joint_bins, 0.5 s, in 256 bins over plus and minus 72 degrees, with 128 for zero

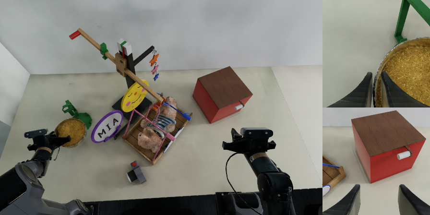R joints -1 32 -32 1 36 -1, 219 -304 278, 84 -6 -54, -6 -100 1, 40. L joints 38 94 -25 45 -37 -24, 330 444 98, 81 13 -58, 17 -98 2, 8. Camera -3 4 895, 48 -5 -88, -7 -100 2

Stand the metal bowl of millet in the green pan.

128 128 128 128 128 128 104 116 136 115 117 136 129 0
